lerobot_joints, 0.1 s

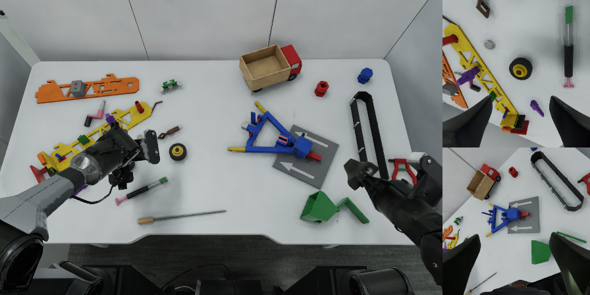R joints 10 36 -36 -1 51 43, 195 -276 255, 69 12 -71, -37 -79 -49, 90. L joints -22 90 -49 31 51 35, 288 270 114, 24 33 -91, -94 -16 -30, 75. Camera 2 -3 847, 40 2 -92, 1 -100 -2
{"right_j1.pos": 9.8, "right_j2.pos": 36.0, "right_j3.pos": -36.4, "right_j4.pos": -0.6, "right_j5.pos": 50.5, "right_j6.pos": 43.0, "right_grip.pos": 90, "left_j1.pos": -22.4, "left_j2.pos": 89.9, "left_j3.pos": -48.5, "left_j4.pos": 30.6, "left_j5.pos": 50.7, "left_j6.pos": 35.2, "left_grip.pos": 75}

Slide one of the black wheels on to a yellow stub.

{"right_j1.pos": 9.6, "right_j2.pos": 35.8, "right_j3.pos": -36.8, "right_j4.pos": -0.2, "right_j5.pos": 50.6, "right_j6.pos": 41.6, "right_grip.pos": 91, "left_j1.pos": -24.3, "left_j2.pos": 95.2, "left_j3.pos": -50.2, "left_j4.pos": 34.3, "left_j5.pos": 51.3, "left_j6.pos": 42.1, "left_grip.pos": 74}
